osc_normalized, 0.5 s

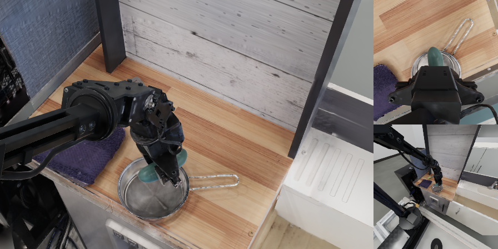R 281 0 68, 11 -6 -99, -43 -90 0, 24. Camera 31 -189 612, 49 29 -82, 51 -86 0

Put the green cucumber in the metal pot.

[-0.089, 0.010, -0.046, 0.000, 0.000, 0.000, 1.00]
